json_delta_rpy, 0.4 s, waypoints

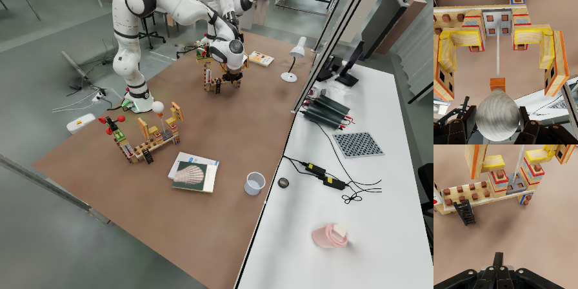R 519 -189 190, -15 50 -85, 84 51 15, 0. L 443 20 294, 56 -45 -70, 66 75 5, 60. Camera 865 -1173 860, -23 55 -80, 89 46 6

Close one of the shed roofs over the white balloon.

{"right": {"position": {"x": -5.7, "y": -2.8, "z": 3.6}, "rotation": {"roll": -1.3, "pitch": -0.3, "yaw": 0.0}}, "left": {"position": {"x": -1.0, "y": 0.9, "z": 0.2}, "grip": 0.79}}
